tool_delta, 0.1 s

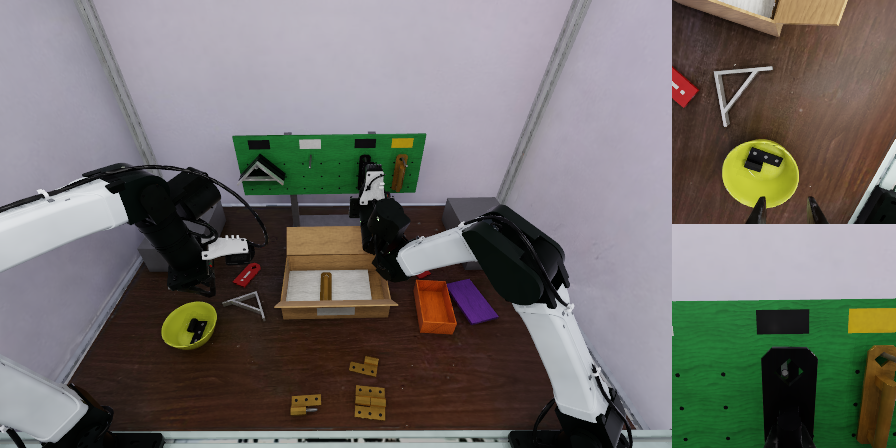R 81 416 672, -2 -23 97, 100 1 2, 11. L -243 475 390, 17 98 8, 33 2 -94, 24. Camera 664, 0 63 77, 100 0 0

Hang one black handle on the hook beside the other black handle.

R496500501500500500489 L500500500500500500499
